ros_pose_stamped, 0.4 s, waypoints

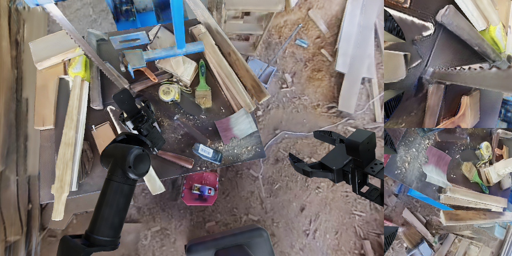R 440 -204 154, 64 30 -71, 42 -91 0, 94. L 701 268 30, 65 26 -71, 38 -93 0, 70. Camera 391 121 755, 26 -6 -96, -22 -98 0
right_pose: {position: {x: 0.4399, y: -0.2039, z: 0.1539}, orientation: {x: -0.902, y: -0.200, z: -0.373, w: 0.084}}
right_gripper: {position: 0.0940}
left_pose: {position: {x: 0.7010, y: 0.2685, z: 0.0303}, orientation: {x: -0.907, y: -0.178, z: -0.374, w: 0.071}}
left_gripper: {position: 0.0696}

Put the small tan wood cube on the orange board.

right_pose: {position: {x: 0.4399, y: -0.2036, z: 0.1539}, orientation: {x: -0.902, y: -0.200, z: -0.373, w: 0.084}}
right_gripper: {position: 0.0944}
left_pose: {position: {x: 0.7000, y: 0.2692, z: 0.0259}, orientation: {x: -0.907, y: -0.177, z: -0.374, w: 0.071}}
left_gripper: {position: 0.0219}
